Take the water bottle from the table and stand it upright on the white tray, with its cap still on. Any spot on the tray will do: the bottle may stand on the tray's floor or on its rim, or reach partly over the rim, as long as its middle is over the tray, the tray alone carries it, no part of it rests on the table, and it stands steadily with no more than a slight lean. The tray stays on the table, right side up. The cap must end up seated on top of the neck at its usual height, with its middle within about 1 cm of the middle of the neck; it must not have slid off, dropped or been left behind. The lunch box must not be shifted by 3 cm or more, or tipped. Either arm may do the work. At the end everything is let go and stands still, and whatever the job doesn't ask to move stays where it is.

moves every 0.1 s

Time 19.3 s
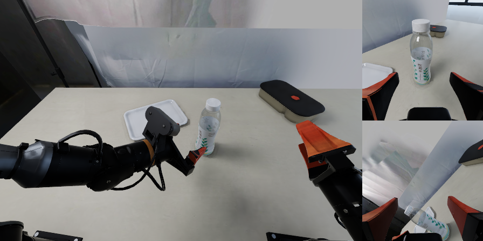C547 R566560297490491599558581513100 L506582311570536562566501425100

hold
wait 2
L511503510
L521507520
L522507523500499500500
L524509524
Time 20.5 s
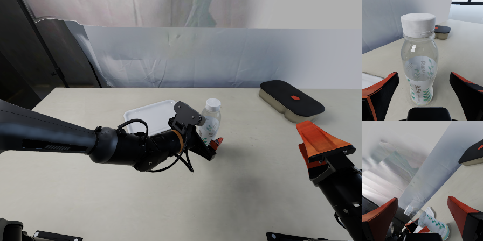C547 R566560297490491599558581513100 L521587324569535563567501426100

L510505512
L508504510
L506504509
L505504508
L504504507
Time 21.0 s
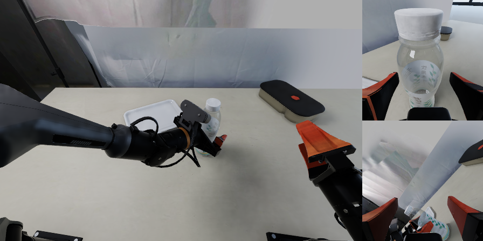C547 R566560297490491599558581513100 L524589327569535563567501426100

L504504507499499501500
L504504507
L502503505
L499503504
L498503503
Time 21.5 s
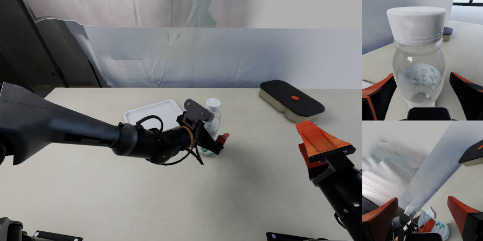C547 R566560297490491599558581513100 L527589329569534563567501426100

L497503503
L497503502
L497503502
L497503502
L497503502
L497503502
L498503501
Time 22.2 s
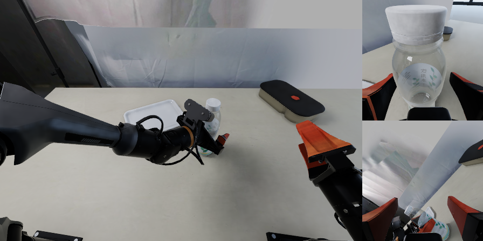C547 R566560297490491599558581513100 L527590329569535563567501426100

L498502501
L498502501
L498502502
L498502501
L498501501
L498501501
L498501501
L498501501
L498501501
L498501502499500501460
L498501502499500501460
L498501501500500500462
L499501500500500500481
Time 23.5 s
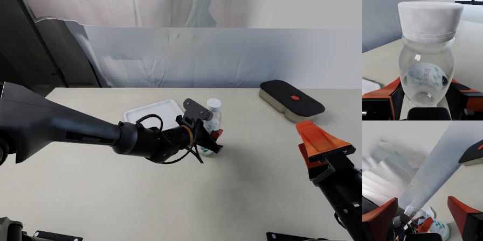C547 R566560297490491599558581513100 L526590330568536564568500427062

L499500500500500500486
L499500499500500501486
L499500499500500501487
L499485500
L499470499
L500455499
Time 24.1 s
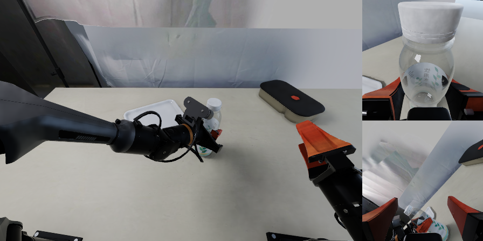C547 R566560297490491599558581513100 L525590330567539563568501427062

L501439500503501498490
L503439501504501495490
L503447501504501495490
L502464501503500496490
L501476501503500497490
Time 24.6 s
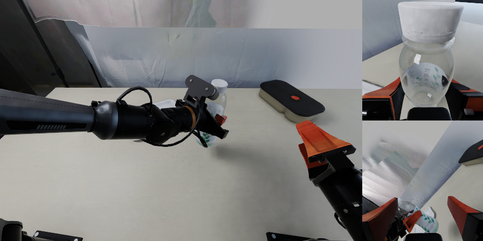C547 R566560297490491599558581513100 L525575330567540563568501427062

L501481501503500497490
L501481501504500496490
L502481501504501496490
L502480501504501496490
L502480501504500495490
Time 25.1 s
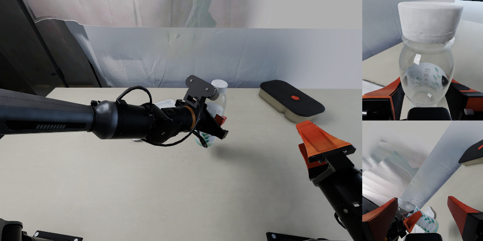C547 R566560297490491599558581513100 L525576330566541563568501427062

L502480501504500495490
L502480501504500496490
L502480501504501495490
L502480501504501495490
L502480501504500495490
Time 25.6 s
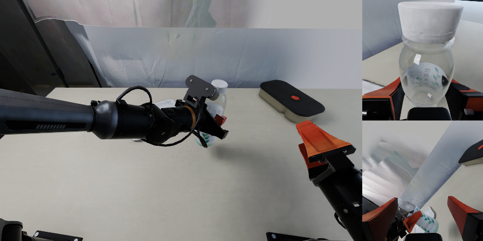C547 R566560297490491599558581513100 L525576330566541562568501427062

L502480501504500496490
L501480502504500496490
L502480501504501495490
L502480501504501495490
L492480509504498495490
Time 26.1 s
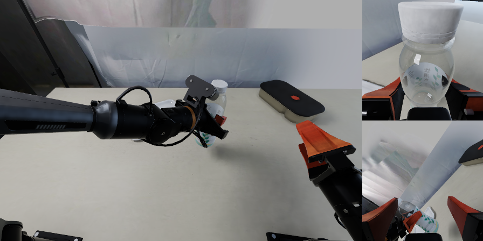C547 R566560297490491599558581513100 L525576330566541562568501427062

L483480517504495495490
L473480525505492496490
L468481529505491496490
L470481527505492496490
L469481528505491495490
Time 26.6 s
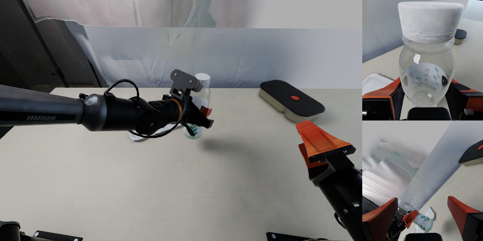C547 R566560297490491599558581513100 L514576339559542569576501435062

L468481528505491495490
L471481526505492495490
L470481527505491495490
L469481528506491496490
L471481526506492496490
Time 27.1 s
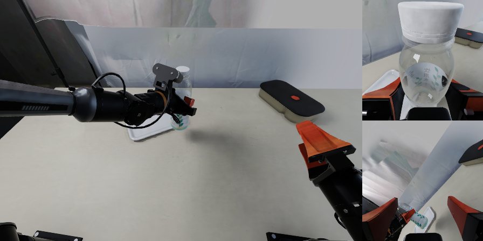C547 R566560297490491599558581513100 L501576349550541577584501445062

L470482527506491497490
L468483528506491497490
L470483526506492497490
L469484528505491497490
L469486529505491497490
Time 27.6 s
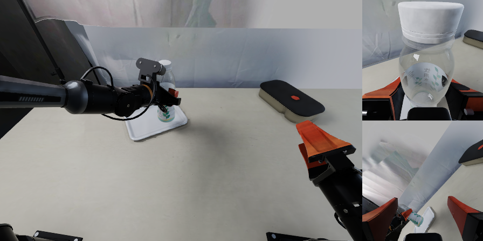C547 R566560297490491599558581513100 L489576358540540582590501456062

L472486528505492497490
L474494527505492497490
L476500526506493497490
L480502522506494498490
L488505515506497498490
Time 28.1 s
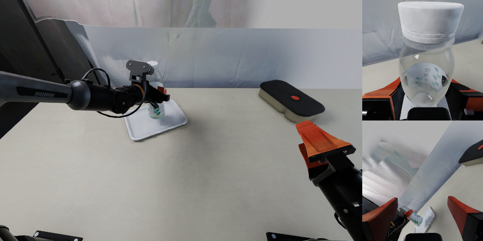C547 R566560297490491599558581513100 L476581368530541586594501467062

L495505508506499498490
L499505504506500498490
L501504502505500498490
L501500502505500498490
L502497502506501498490
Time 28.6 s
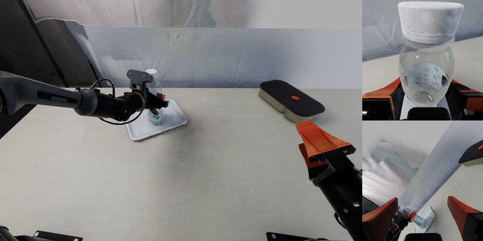C547 R566560297490491599558581513100 L475589368529540587595501468062

L502495502506501498490
L502495502505501498490
L501497502504500498490
L501500501504500498490
L501500501503500499490
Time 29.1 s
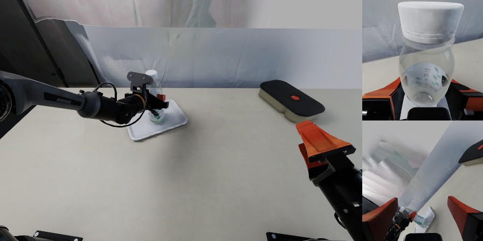C547 R566560297490491599558581513100 L475589369529537588595501468062

hold
hold
hold
hold
L500499498501501500539
L500499497501501500539
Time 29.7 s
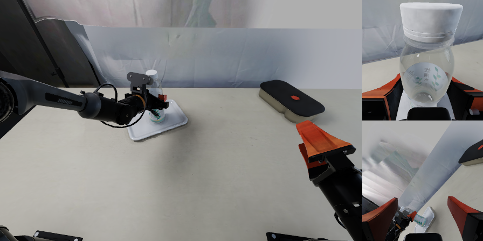C547 R566560297490491599558581513100 L475589370529535589595501468081

L499499494500501500528
L497499491500501500508
L493493478
L489487468
L492488473
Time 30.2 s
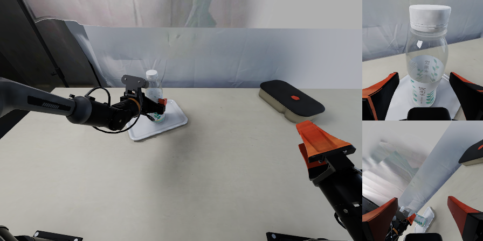C547 R566560297490491599558581513100 L473588363530536589595501468098

L492481472
L490475468500502500500
L490460470
L492452475
L496466485
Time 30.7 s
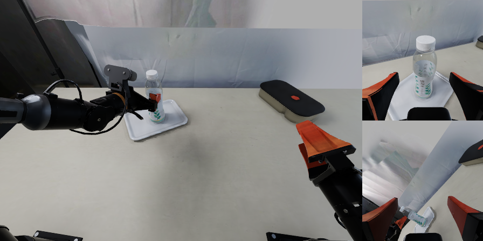C547 R566560297490491599558581513100 L469573353531534589594501467098

L499483492
L500496497
L501500498
L501498498
L501498498
L501498498
L501498498
L501498498
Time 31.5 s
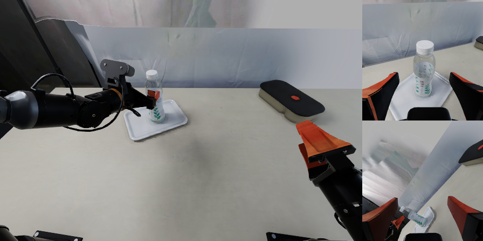C547 R566560297490491599558581513100 L469571351531535589594501467098

L501498498
L501498499
L501498499
L501498499
L501498499
L500498500
L500498500
L500498500
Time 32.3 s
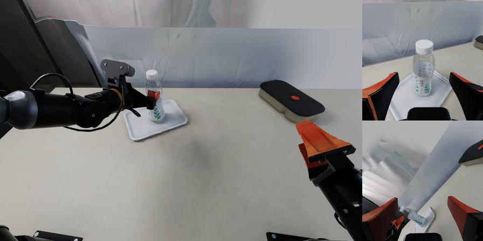C547 R566560297490491599558581513100 L469572351531535588594501466098

L500498500
L500498500
L500498500
L500498500
L500498500
L500498500
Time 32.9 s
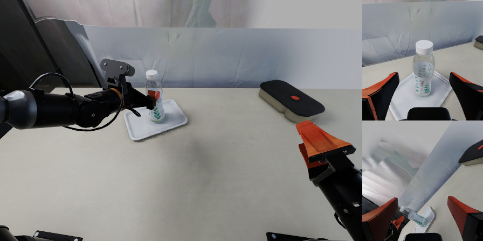C547 R566560297490491599558581513100 L469571351531535588594501466098

done
